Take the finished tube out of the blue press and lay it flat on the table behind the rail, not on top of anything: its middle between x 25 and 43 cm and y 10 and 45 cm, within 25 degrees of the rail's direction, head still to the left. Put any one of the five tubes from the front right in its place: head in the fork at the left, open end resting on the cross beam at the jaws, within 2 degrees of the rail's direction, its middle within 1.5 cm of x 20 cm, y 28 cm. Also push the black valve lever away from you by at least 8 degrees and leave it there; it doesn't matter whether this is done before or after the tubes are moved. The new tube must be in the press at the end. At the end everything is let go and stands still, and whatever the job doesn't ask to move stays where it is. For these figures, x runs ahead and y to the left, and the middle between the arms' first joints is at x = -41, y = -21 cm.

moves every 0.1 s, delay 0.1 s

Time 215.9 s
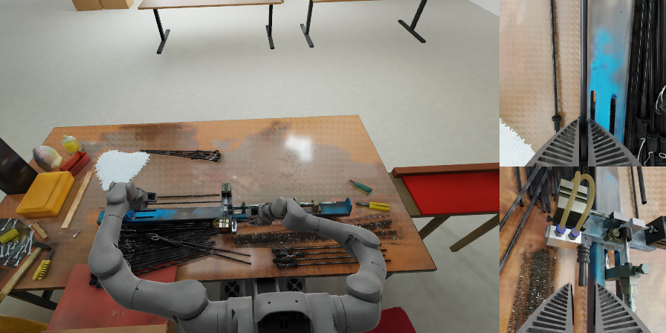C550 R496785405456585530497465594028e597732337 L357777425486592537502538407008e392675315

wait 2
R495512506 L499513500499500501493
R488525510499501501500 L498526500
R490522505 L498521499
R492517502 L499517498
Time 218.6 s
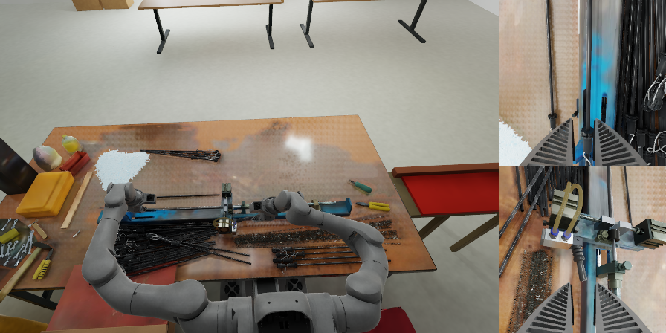C550 R499775406455585529497466594028e599728340 L358772420485592536503537407026e390673309

R505491502 L498490500
R502498502 L498497500
R501498502 L497498500
R501498502 L497498500
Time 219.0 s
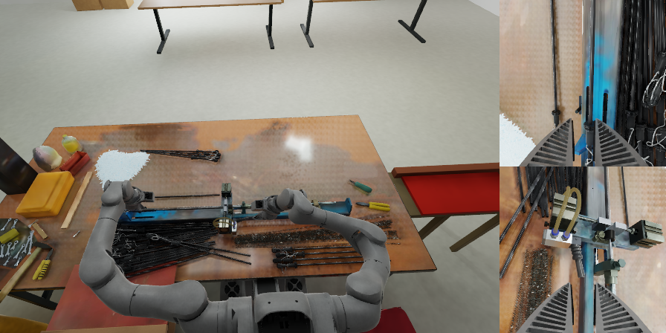C550 R500772406455584530497466594028e600726341 L358769419485592536503537407026e390672307

R501498502 L497498500
R501498501 L497498500
L499498500
hold
hold
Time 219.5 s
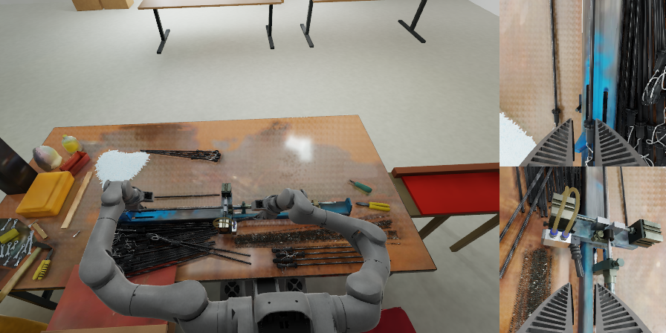C550 R501772406456584530498466594028e600725341 L357769419485592536503537407026e390672307

hold
hold
hold
hold
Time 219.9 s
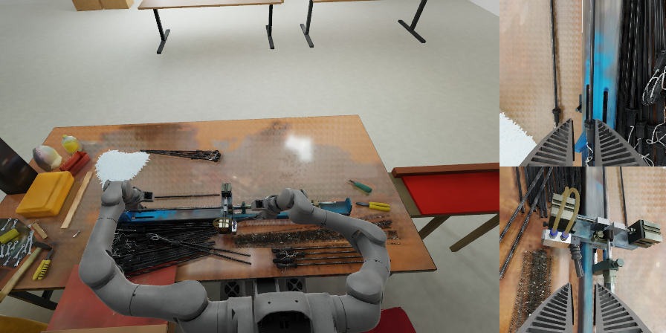C550 R501772406455584530498465594028e600725341 L357768419485592536503537407026e390672307

hold
hold
hold
hold
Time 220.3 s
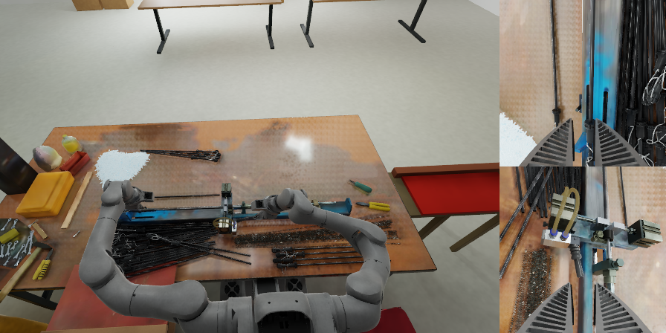C550 R501772406455584530498465594028e601725341 L357768419485592536503537407026e390672307

hold
hold
hold
hold
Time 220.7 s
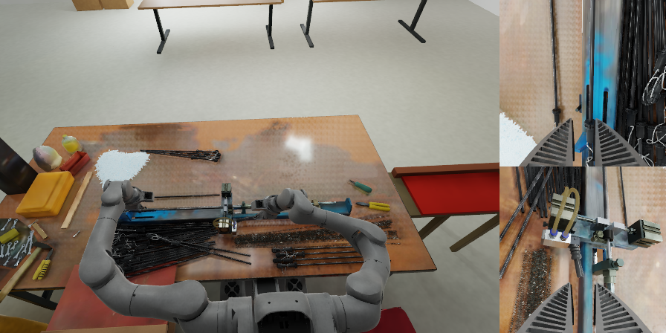C550 R501772406455584530498465594028e601725341 L357768419485592536503537407026e390672307

done
